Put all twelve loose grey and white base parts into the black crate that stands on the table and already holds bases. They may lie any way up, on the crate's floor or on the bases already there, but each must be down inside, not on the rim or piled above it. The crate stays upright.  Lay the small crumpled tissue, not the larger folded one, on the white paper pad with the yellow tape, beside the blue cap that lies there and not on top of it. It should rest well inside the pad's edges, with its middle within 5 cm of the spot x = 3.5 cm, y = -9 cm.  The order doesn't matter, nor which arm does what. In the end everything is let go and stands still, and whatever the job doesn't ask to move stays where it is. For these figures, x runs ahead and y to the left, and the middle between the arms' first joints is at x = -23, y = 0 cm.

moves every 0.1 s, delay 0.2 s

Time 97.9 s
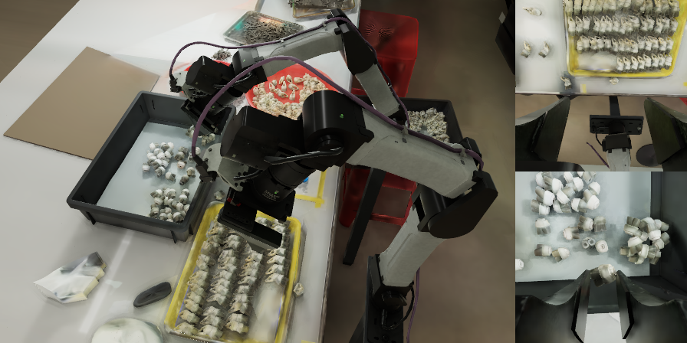C551 R456708454438576520529499596029 L496657341454589509519500598087

R473516498499497508490
R484512497499498505490
R491507498499499503490
R493504498499499503490
R494502499
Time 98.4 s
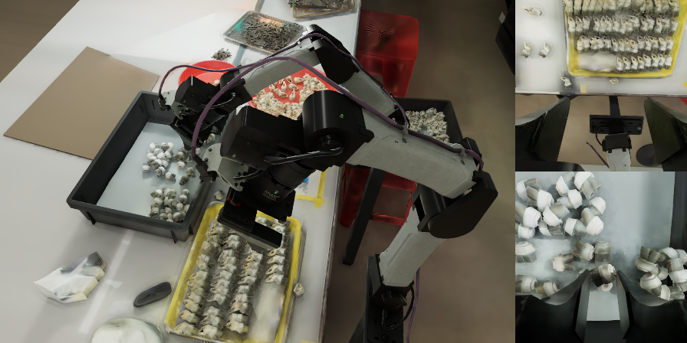C551 R450717454435574519527500596029 L496657341454589509519500598087

R494502498
R495501498
R495501499
R496502499
R497502499
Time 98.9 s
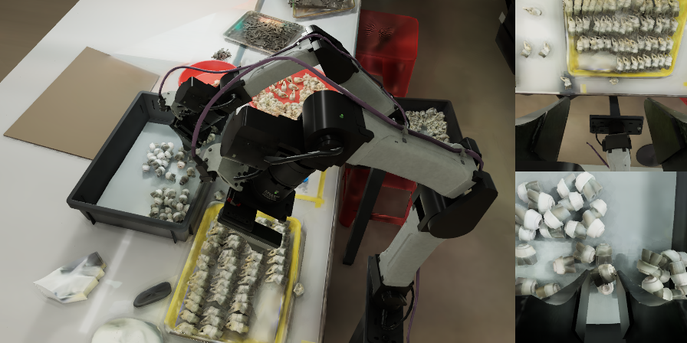C551 R449717454434573518527501596029 L496657341454589509519500598087

R499502500
hold
hold
hold
hold
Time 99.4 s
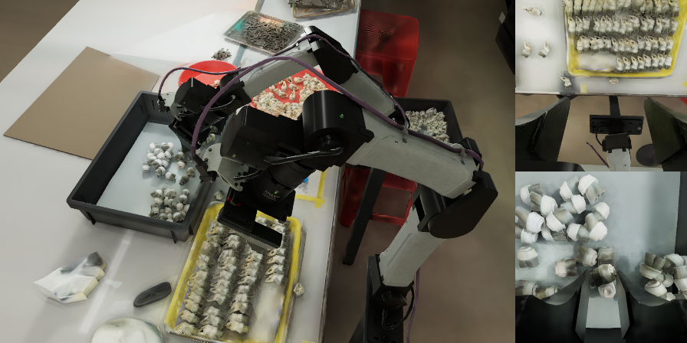C551 R448717454433572517526501596029 L496657341454589509519500598087

R500500500500500500514
R500500500500500499509
R500500500500500500507
hold
hold
hold
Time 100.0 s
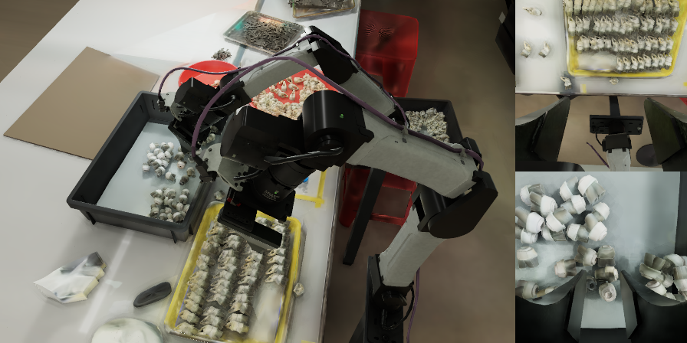C551 R448718454433572517526501596038 L496657341454589509519500598087

hold
R502491500500500499500
R504483500
R510461490501500500500
R516439481501501502500
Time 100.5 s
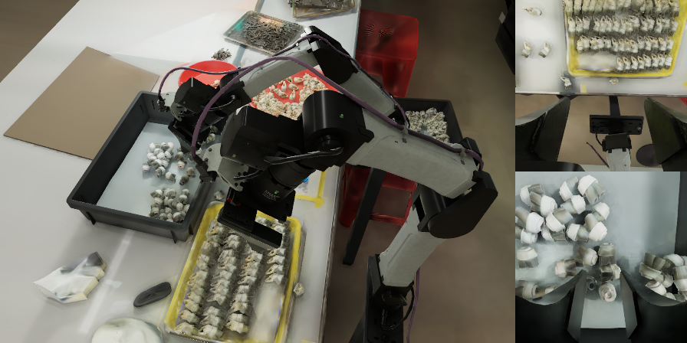C551 R448718454433572517526501596038 L496657341454589509519500598087

R521418461501498511500
R524400444501496521500
R536409432500493523500
R542429430499493523500
R543462435498494517500
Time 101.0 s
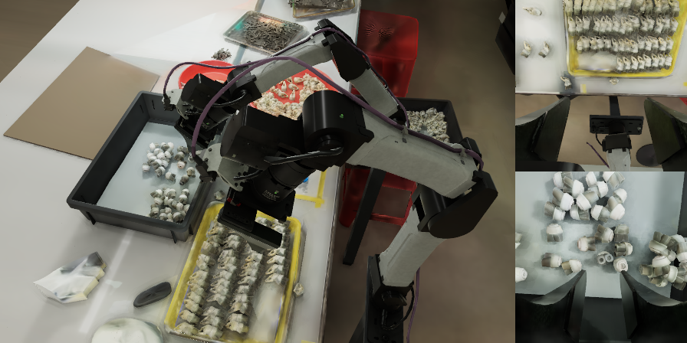C551 R458702439428568513518501598038 L496657341454589509519500598087

R542483439498495512500
R529498452497495511500
R518504462496496512500
R503510485496498511500
R492514501496501511500
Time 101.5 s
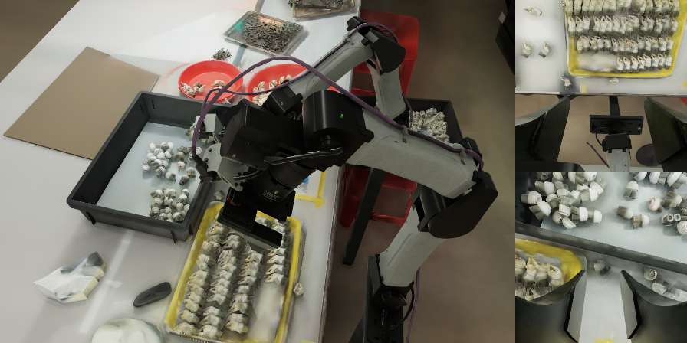C551 R476708414423564500500501600038 L496657341454589509519500598087

R493514508498502507500
R498517510500503502500
R499510506
R499501502
R498495500
